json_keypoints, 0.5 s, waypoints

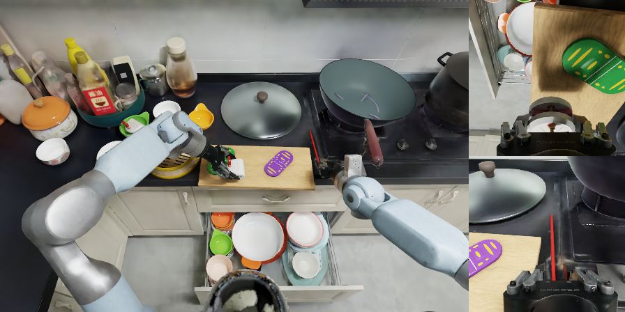R 569 -306 47, 77 5 -64, 6 -100 0, 29. L 523 6 68, 2 -64 -77, 100 4 0, 66. Camera 2 18 891, 58 0 -82, 0 -100 0
{"right": {"points": [477.1, -311.7, 123.7, 567.6, -281.5, 46.9, 570.6, -330.2, 46.8]}, "left": {"points": [520.6, 82.7, 159.9, 566.3, 7.5, 67.8, 480.6, 3.8, 68.3]}}

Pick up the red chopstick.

{"right": {"points": [515.0, -310.9, 94.5, 605.3, -280.6, 17.7, 608.5, -328.5, 17.6]}, "left": {"points": [555.3, 106.9, 186.9, 591.4, 34.8, 95.3, 547.5, 26.8, 95.2]}}
